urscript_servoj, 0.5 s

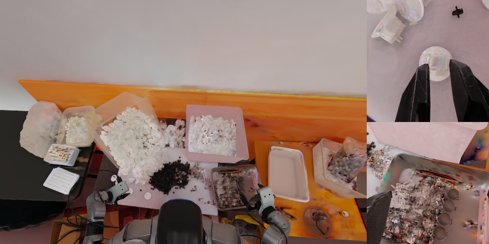R joints 27 -39 -70 -46 35 69 67, 167 -280 178, 75 33 -58, 37 -93 -4, 82. L joints 30 54 27 -14 -7 14 -74, 147 266 21, 28 -48 -83, -84 -54 3, 15. Camera 50 12 1004, 45 0 -89, 5 -100 2
servoj([0.4727, -0.6726, -1.2143, -0.8085, 0.6044, 1.2015, 1.1647]) # right
rq_move(0) # right
servoj([0.5152, 0.9417, 0.4786, -0.2514, -0.1174, 0.2490, -1.2897]) # left
rq_move(209) # left

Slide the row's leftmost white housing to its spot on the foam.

servoj([0.6573, 0.9441, 0.4430, -0.3598, -0.0990, 0.0644, -1.2548]) # left
rq_move(252) # left
